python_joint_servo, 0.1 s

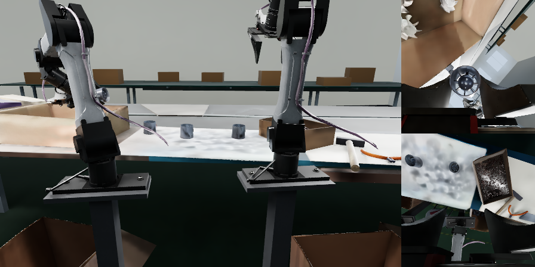R joints -11 85 110 -88 -6 -11, 269 -271 307, 47 1 -88, 3 -100 0, 87. L joints 35 112 90 -46 51 -55, 421 339 166, 63 -51 -59, 70 4 71, 54. Camera -565 52 286, 96 -10 -27, -11 -99 0
right.servo_j([-0.184, 1.479, 1.927, -1.540, -0.100, -0.190])
right.gripper.move(0.087)
left.servo_j([0.607, 1.963, 1.564, -0.803, 0.889, -0.956])
left.gripper.move(0.054)

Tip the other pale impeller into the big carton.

left.servo_j([0.473, 1.708, 1.369, -0.565, 0.385, -0.821])
left.gripper.move(0.043)
